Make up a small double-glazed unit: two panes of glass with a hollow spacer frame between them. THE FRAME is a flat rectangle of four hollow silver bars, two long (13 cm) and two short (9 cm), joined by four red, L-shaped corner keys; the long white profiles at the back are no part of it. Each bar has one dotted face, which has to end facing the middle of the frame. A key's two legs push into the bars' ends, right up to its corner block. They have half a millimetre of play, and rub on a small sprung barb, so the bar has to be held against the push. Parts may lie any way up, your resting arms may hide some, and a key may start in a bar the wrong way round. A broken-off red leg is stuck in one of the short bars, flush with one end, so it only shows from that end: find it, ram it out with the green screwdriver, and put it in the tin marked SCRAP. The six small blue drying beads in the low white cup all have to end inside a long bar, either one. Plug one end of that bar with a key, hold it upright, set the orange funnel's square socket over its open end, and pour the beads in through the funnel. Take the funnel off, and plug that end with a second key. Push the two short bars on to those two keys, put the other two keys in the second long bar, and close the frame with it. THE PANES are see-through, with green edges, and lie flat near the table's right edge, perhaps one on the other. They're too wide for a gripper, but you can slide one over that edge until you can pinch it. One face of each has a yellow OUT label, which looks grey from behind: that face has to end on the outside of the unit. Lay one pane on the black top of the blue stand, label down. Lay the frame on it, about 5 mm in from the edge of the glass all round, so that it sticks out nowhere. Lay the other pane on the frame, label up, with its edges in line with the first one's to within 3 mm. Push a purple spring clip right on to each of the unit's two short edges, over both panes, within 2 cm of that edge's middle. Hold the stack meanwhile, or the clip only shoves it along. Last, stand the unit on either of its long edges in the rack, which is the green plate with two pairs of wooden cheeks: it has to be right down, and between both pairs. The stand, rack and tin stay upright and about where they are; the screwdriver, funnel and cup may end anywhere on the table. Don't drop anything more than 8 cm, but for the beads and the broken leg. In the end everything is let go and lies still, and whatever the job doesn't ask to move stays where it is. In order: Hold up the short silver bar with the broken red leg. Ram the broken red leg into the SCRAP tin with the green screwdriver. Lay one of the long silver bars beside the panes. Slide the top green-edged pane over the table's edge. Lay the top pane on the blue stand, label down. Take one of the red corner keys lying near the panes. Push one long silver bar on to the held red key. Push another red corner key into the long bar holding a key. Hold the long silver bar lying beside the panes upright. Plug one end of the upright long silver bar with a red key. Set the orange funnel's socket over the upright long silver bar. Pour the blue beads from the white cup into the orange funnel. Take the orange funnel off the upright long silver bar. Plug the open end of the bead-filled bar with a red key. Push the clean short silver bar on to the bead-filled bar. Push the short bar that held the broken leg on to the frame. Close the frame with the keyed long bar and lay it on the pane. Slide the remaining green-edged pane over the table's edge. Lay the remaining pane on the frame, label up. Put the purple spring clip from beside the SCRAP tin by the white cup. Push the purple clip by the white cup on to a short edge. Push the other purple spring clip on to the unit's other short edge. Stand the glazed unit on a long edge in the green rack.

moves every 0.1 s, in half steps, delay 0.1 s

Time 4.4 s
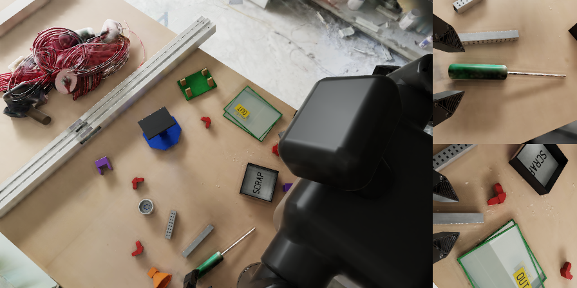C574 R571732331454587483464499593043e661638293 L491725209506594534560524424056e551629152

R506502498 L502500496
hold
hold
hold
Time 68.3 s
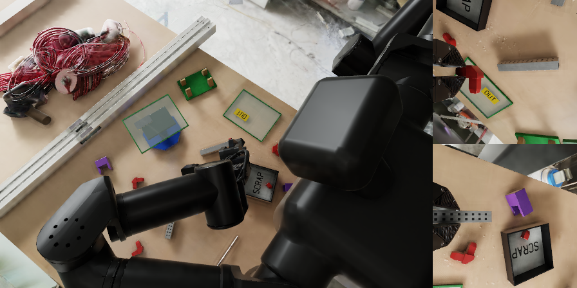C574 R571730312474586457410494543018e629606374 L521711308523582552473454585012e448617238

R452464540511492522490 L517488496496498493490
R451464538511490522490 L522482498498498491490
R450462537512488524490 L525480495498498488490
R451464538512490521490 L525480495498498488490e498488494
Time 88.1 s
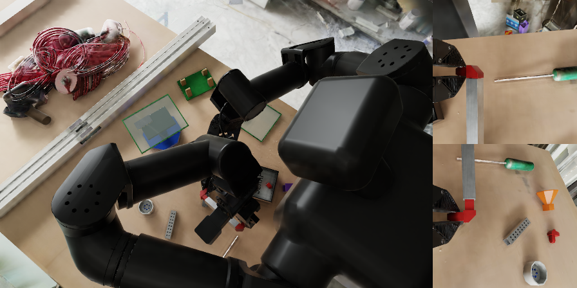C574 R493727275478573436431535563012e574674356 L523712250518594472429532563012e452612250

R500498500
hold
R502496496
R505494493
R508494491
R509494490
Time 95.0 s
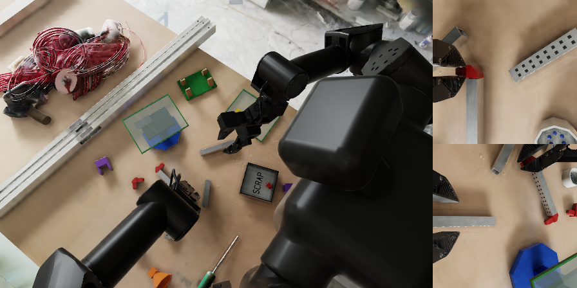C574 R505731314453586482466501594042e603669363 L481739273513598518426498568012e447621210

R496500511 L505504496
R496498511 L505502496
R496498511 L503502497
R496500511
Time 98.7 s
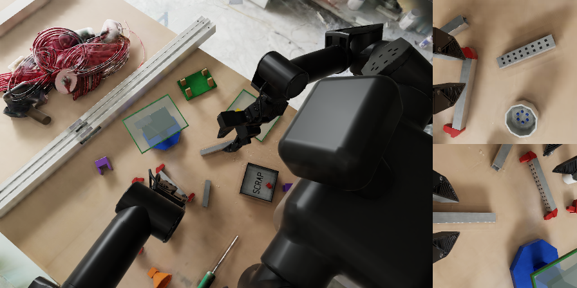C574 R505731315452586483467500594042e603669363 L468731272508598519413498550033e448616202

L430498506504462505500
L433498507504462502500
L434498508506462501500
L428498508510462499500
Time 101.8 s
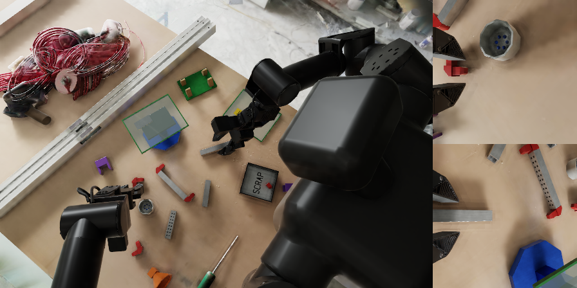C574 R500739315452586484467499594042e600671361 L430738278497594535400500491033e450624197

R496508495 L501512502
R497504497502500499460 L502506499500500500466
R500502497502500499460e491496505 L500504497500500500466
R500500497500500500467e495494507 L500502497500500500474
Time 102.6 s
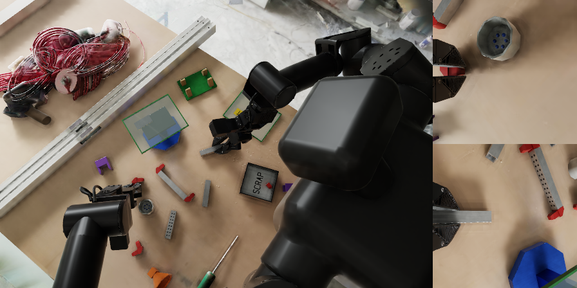C574 R500740314452586484467499594018e598671362 L430740279497594535400500491012e450625198

R501466502 L502466496
R496452501 L497452503
R494450499 L495450504
R494468499 L497468503
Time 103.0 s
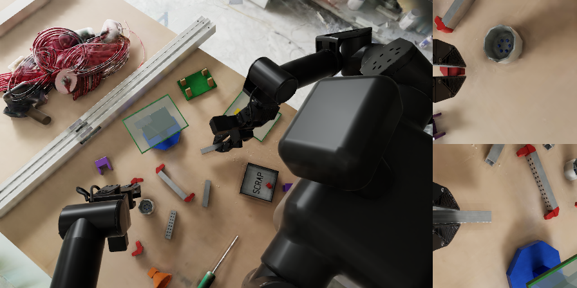C574 R500736314453587484467500594018e598671362 L431735278497594534400500490012e450623196

R494486499 L497486503
hold
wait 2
R492496491500504503490 L512494508500502503490
R487494485498508504490 L524488516499504508490
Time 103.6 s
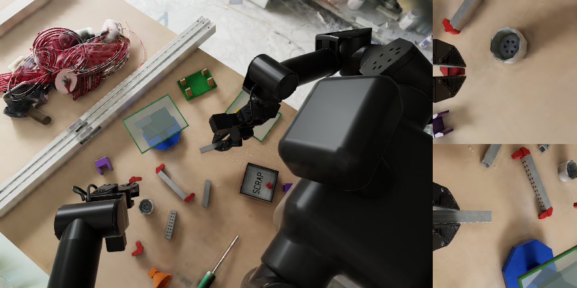C574 R499732314452586485468499595018e597672361 L431732278496594535400500490012e451621195

R483492470498512507490 L546476527502508512490
R476490465499516508490e493524472 L558468532502510514490
R477490457496514508490e491522474 L557466531500508513490
R475492461496516508490 L558464529502508514490
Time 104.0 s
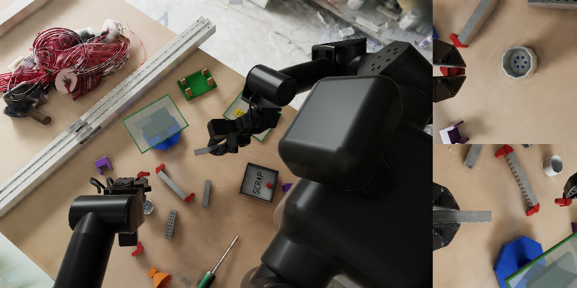C574 R496730310447584489476497597018e596675357 L438728282490593535401492494012e450621195

R475492461498518510490 L557464528502508514490
R478494458496516508490 L556468524502510512490
R486496467497510505490 L537476519502508509490
R487496472497510505490 L531486513501504507490
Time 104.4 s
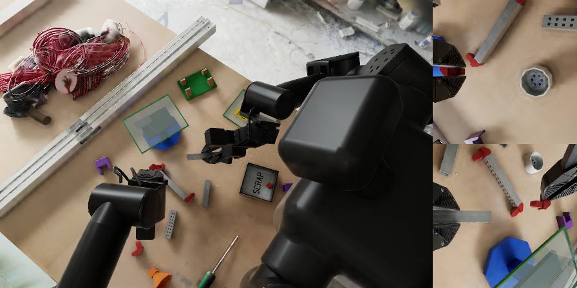C574 R490727304440580495488497599018e594681349 L449721287483592536402482498012e449620198

R485496476498512504490 L532492510499504506490
R488498473498510504490 L535496510501504504490
R489498478498508504490 L526498507e498512510
R495500481498506504490 L524500504500502503490
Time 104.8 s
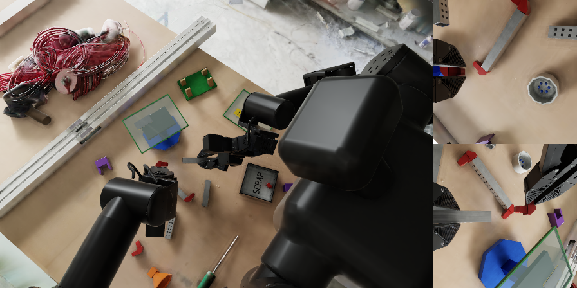C574 R486726299436577500496497600018e593684343 L455719289479590537403477500012e449620201

R494500484 L518500503
R499502490498502501490 L514502501
R496500493498504501490 L510502502
R495502491 L513504500
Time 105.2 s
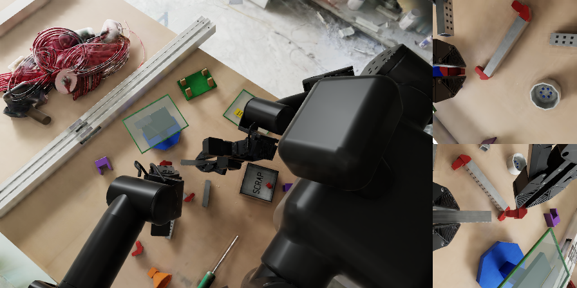C574 R485725297435576501499498600018e593686340 L457719290478590537403476501012e448621202

R494500487498504501490 L516504500
R494500490500506503490 L516504500
R498502491 L511504501
R502504493 L507504499
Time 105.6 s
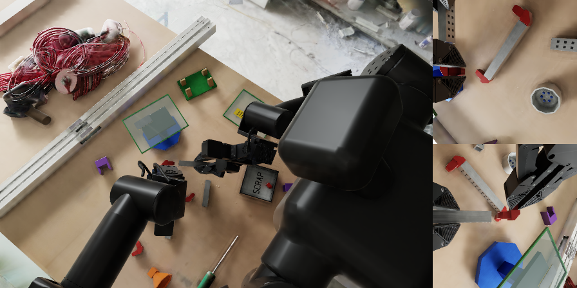C574 R484725295434575503502498600018e593687338 L459719290478590537403476501012e448621203

L504502499
L503502497
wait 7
L504502502500502497490
L508504501
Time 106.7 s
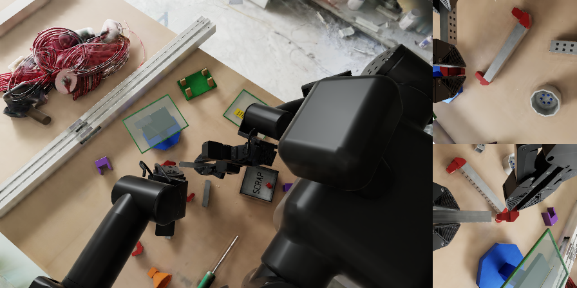C574 R484725295434575503502498600018e593687338 L460719290479590537403476501013e448622203

L513504500499502496490
L520506499
L523506499
L524506498
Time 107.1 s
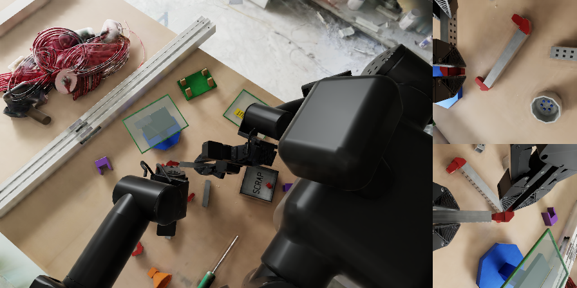C574 R484725295434575503502498600018e593687338 L463720290481591537402478502013e448622203

L517504499
L516504500
L514504501
L516504500
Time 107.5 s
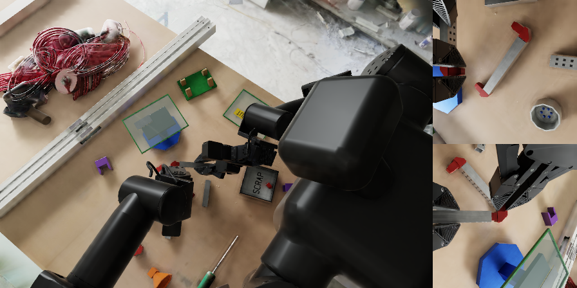C574 R484725295434575503503498600018e593687337 L466721290481591537402478502013e448623204

L517504499
L520504499
L521504501
L516502500
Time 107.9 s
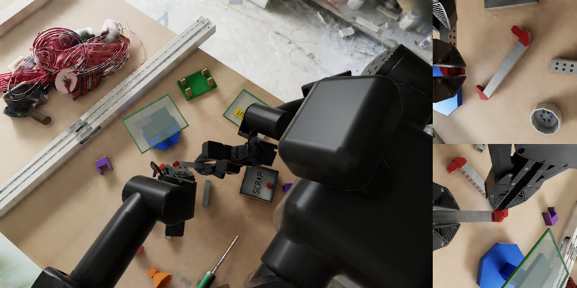C574 R484725295434575503503498600018e593687337 L467721290480591537403478502013e448624205

L510500499
L507500499
L507500499
L507500499
L506500501
L506500501
L506500501
L506500501
L506500501
L506500501
L506500501
L506500501
L503500500
L500500500
L500500500500500500514
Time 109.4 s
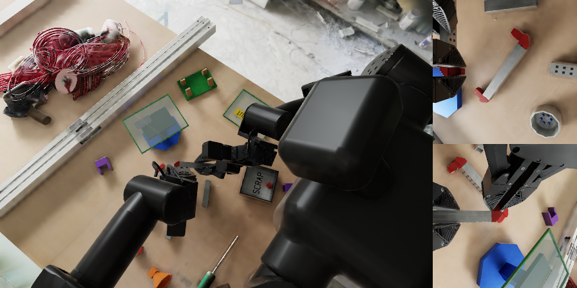C574 R484725295434575503503498600018e593687337 L468722289481591537402478502013e448624205

L500500500500500500513
L500500500500500500511
hold
L496500501
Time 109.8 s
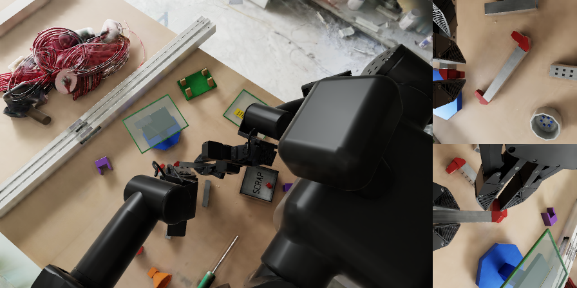C574 R484725295434575503502498600018e593687338 L469722289482591537402479503023e448624205

L496500501
L496500501
L496496498
L496492498
L499482493
L499474490
R501500502497500500490 L498470486500498500500
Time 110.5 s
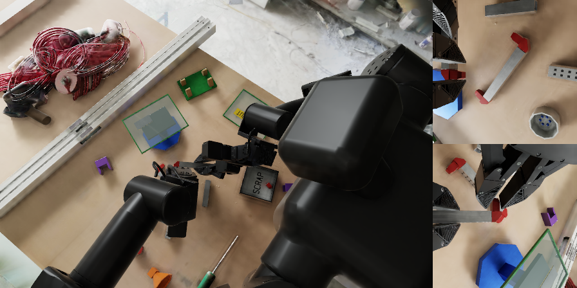C574 R484725295434575503502498600018e593687338 L470720288482591537402479503024e448623204

R503500500494500499490 L494468484
R510498499482502500490 L491474476497494500500
R514496498470504502490 L488478471496490498500
R518496503466504503490 L482488466495486497526
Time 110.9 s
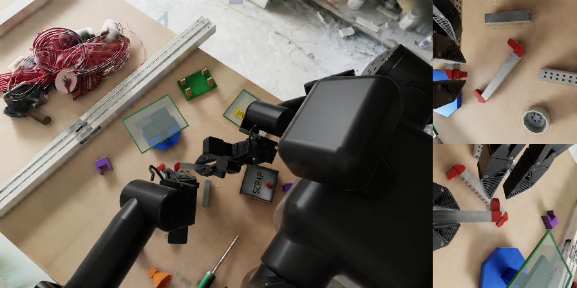C574 R485724293433574495503508600018e596686339 L471715284483592534402481500024e449620200

R521498501463504499490 L481498461493484495526
R521498501462506498490 L478504458492484494520
R518496503462508498490 L477508454491482492508
R518498503462508495490 L476510455489482493500
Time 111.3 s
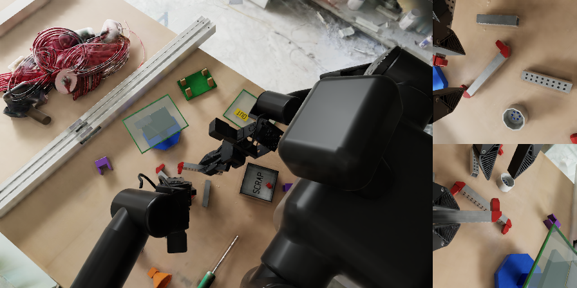C574 R488723292433570477505536593018e606683342 L468715276484595528401486491047e451620195

R517500502464508494490 L477510454489482493500
R514500504465508493490 L478508455492482494500e514508470
R514502504464508491490 L477510454492482494500
R512502508464510488490e522498489 L480512454491482492500
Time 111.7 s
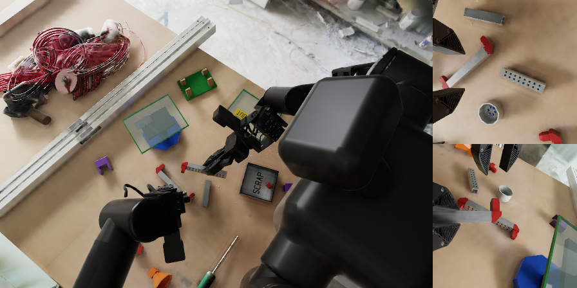C574 R491722290434564461511560580018e612681343 L465717267487597520402491480049e453620190

R513502510463512487490e518500487 L480510454489482493500
R509500508463512487490 L479510453489482493500
R508502509466512484490 L479510453491482492500
R506502510467512483490 L480510454491482492500
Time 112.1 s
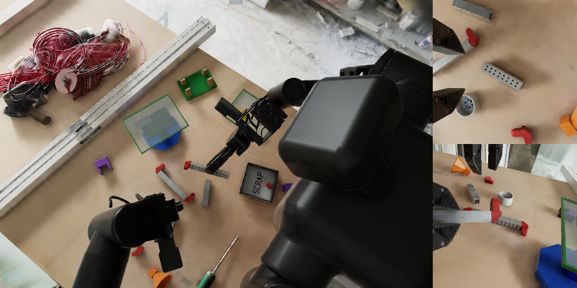C574 R494721291437558449523577560018e615681341 L463719258491599511405495469049e455621185

R505500509467514483490 L480510454489482493500
R503500510469514482490 L477510454489482493500
R504500507469514482490 L479510453491482492500
R502500509469516479490 L479510453491482492500
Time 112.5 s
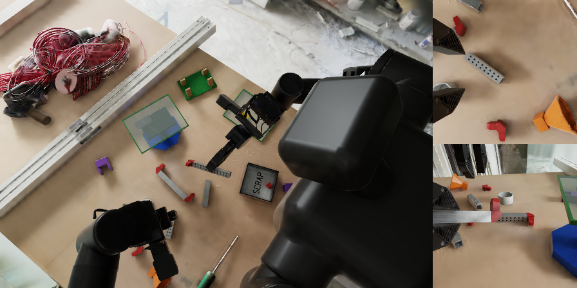C574 R495720292439553441538585538018e616681340 L460721250497600504409499458049e457621182

R504500507471516477490 L482510453489482493500
R502496506472516476490 L480510454489482493500
R503494503472516476490 L482510453491482492500
R502490499474518478490 L480510451491482492500
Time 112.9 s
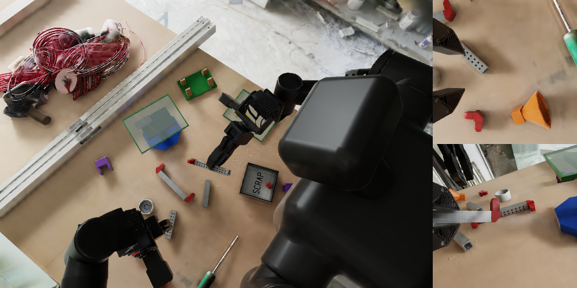C574 R495720293441551437553583517018e616682339 L457723242502600498414501449049e458621180

R502490496474518475490 L480510451490482491500
R502484490474518475490 L482510453488482492500
R502482490477518475490 L482510453489482493500
R503478485477518475490 L483512452491482492500
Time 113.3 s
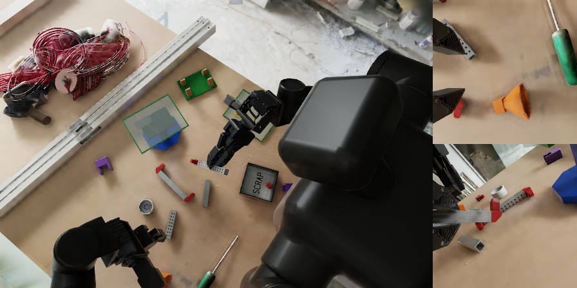C574 R496718292442550436568573494018e618683334 L454724233509599492421502439049e459621179

R502474483477518475490 L485512450490482491500
R501472479477520475490 L485512450488482492500
R501470476477520475490 L483510452488484492500
R501466470477520475490 L484510453491484492500
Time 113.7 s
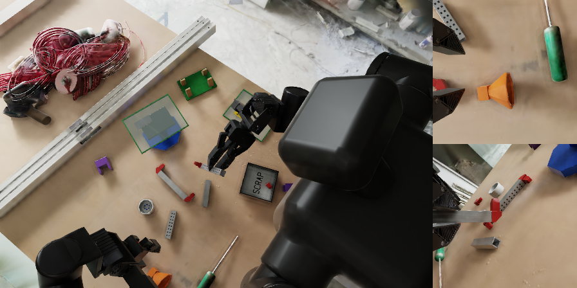C574 R496714289443551436580553471018e620685325 L451727223518597486430503428049e459622179

R500466472479518478490 L485510460492486494500e501514502
R499474477485510489490 L491508471493490495500e500512500
R500478482490508491490 L498508478495494497500
R500484484490508488490 L499504483496496498500
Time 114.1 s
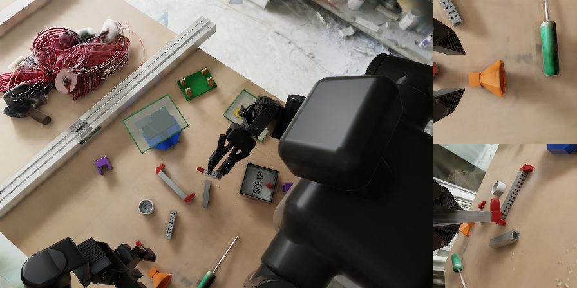C574 R496709285443551436582539458018e619686317 L449728218523596484437502423049e459623179

R497478481490508491490 L497502487496496498500
R500484487492506494490e498500510 L497502487
R500486487493506495490e500498518 L497502487497498497500
R502494493 L497502490
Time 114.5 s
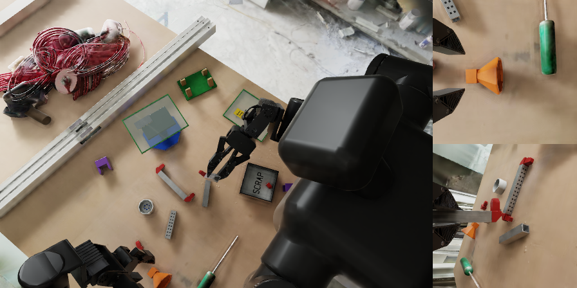C574 R496707282443550435582529450018e618687314 L448729216525595483439502421049e459624180

R501490492497502497490 L497502490
R501490494495504494490 L497502490497498500500
R498486491495504494490e491502510 L498502488
R498490494e494502515 L498502491
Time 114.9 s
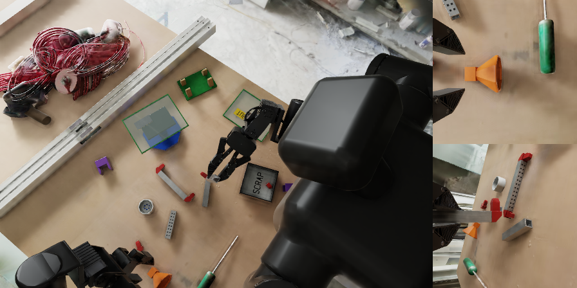C574 R497706281443551436581524447018e617687315 L448729215526595482440502420049e458624180

R499494496 L499502493
L499500493
L499500493
L498500494
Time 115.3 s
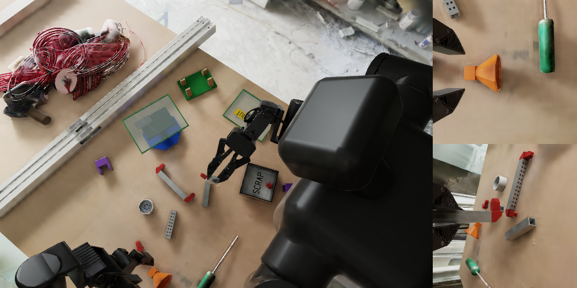C574 R497705280443551435581523446018e617687316 L448729214526595482440502420049e458624180

L499500496
L499500496
L499500496
L499500496
L499500496
L499500496
L499500496
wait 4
L503512497
L506524495
L515540493
L518550490
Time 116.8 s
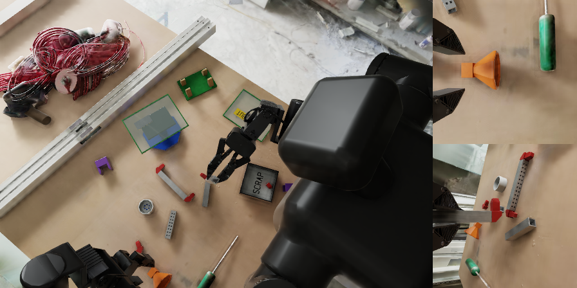C574 R496704280443551436581523447018e617687316 L448732213526595482440501420049e458625180

L519544492
L516534494
L510520497
L507512499
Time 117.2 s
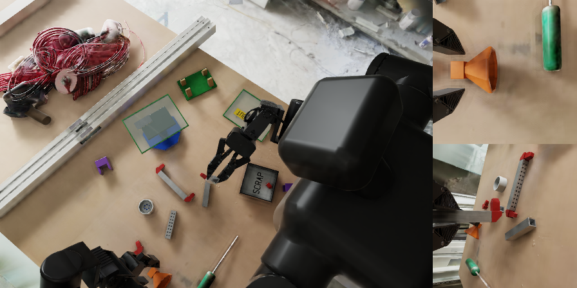C574 R496704280443551436581523447018e617687316 L451740211526595482440501420049e458627181

L504506502499498498460
L503504503499498498460
L501502502500500500460
L501502502500500500476
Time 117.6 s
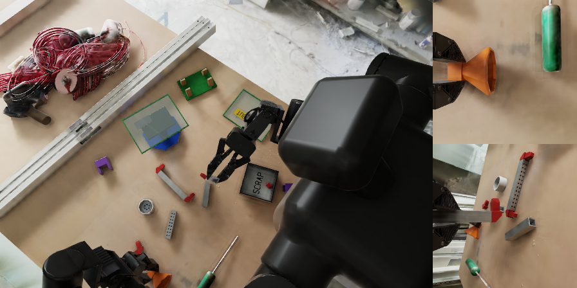C574 R496704280443551436581523447018e617687316 L451741211527595481440501420025e458627181

L501502502500500500475
L501500502500500500475
L501484502
L501466502
L498456504
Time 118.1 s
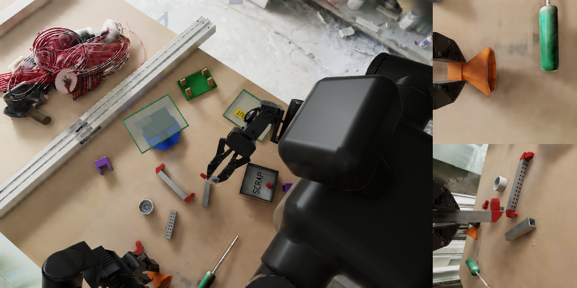C574 R496704280443551436581523447018e617687316 L452739210527594480440500420025e458627180

L495454507
L495472507
L497490505
L498498504
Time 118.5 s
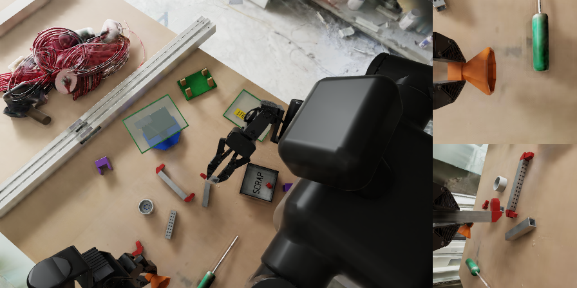C574 R496704280443551436581523447018e617687316 L451732210527594481440500420025e460625178

hold
L498500504
L500500503
hold
L498498504
L498498504
L500500503
L501500504
L499500506
L498500504
hold
R496490514498502501490 L506492513502496496490
R493482526498504501490 L512484521504492492490
R489468546498508501490 L518474534507486486490
R485456554498508501490e484502531 L523466543507482481490
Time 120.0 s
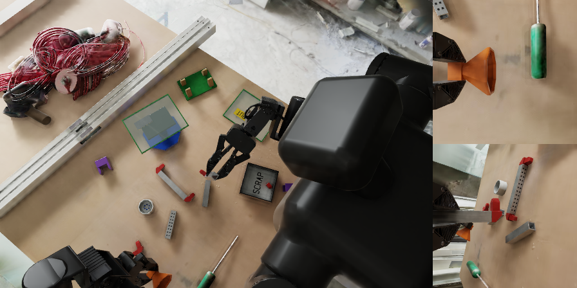C574 R496702284442551436580523445018e616687317 L453730213532593484444505417025e459625178

R486460548498508504490e485500536 L518472537506486485490
R489472537501506504490 L519470539504486483490
R493480529 L528462547506480479490
R494482521500502500490 L519470539506484485490
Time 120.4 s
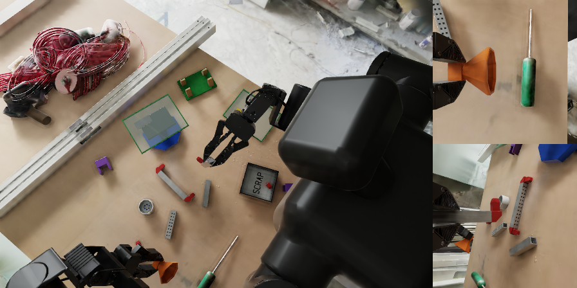C574 R494696292438549438577523441018e614687322 L459723222546589493456515412025e458624180

R495490512 L521472537504484483490
R497494503e501496517 L527462548508482478490
Re503496519 L519472539504486483490
L521470537504484483490
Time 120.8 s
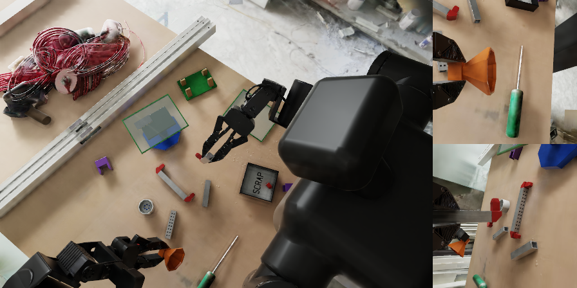C574 R493694294438549439577523440018e613687324 L463717230557582502469524408025e457624182

L527462548506480479490
L522470536506486485490
L522470536504486483490
L530462548508480478490
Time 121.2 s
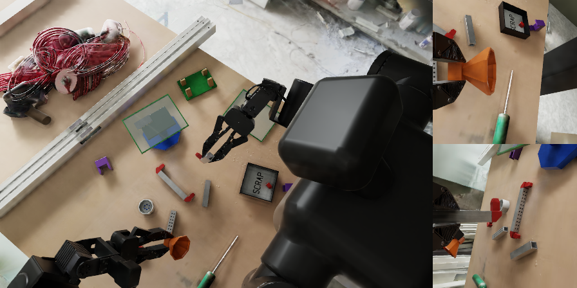C574 R493694294438549439577523440018e613687325 L469709238566574513484531406025e457624181

L524470538506484482490e508508488
L524470538506484482490
L531462547508480478490
L527470535506484482490
